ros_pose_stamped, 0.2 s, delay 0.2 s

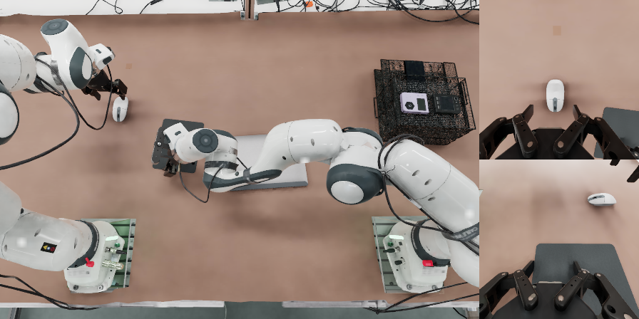R 307 316 6, 15 53 -84, 98 -17 6, 88. L 521 521 86, -1 0 -100, -1 -100 0, 88. Camera -48 35 1022, 32 1 -95, -1 -100 -1
right_pose: {position: {x: 0.3074, y: 0.3159, z: 0.0065}, orientation: {x: -0.727, y: -0.624, z: -0.237, w: 0.160}}
right_gripper: {position: 0.0880}
left_pose: {position: {x: 0.5209, y: 0.5212, z: 0.0861}, orientation: {x: 1.000, y: -0.005, z: -0.003, w: 0.000}}
left_gripper: {position: 0.0880}

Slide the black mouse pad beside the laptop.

right_pose: {position: {x: 0.3307, y: 0.2932, z: -0.0010}, orientation: {x: -0.745, y: -0.609, z: -0.230, w: 0.148}}
left_pose: {position: {x: 0.5209, y: 0.5215, z: 0.0858}, orientation: {x: 1.000, y: -0.005, z: -0.003, w: 0.000}}
